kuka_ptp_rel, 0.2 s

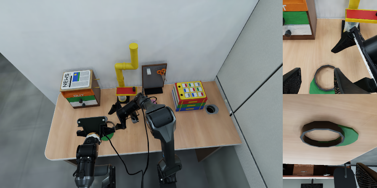R joints 16 110 -60 63 59 56, 269 120 76, -17 74 -65, -98 -22 1, 98. L joints -1 34 -28 3 40 -3, 206 162 192, 76 3 -65, 3 -100 0, 44. Camera -118 -34 916, 55 -2 -83, -7 -100 -2

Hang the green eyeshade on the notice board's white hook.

R: PTP_REL {A1 1.55, A2 1.96, A3 0.72, A4 2.42, A5 -2.00, A6 -2.33}
R: GRIP(98.0)
L: GRIP(44.7)
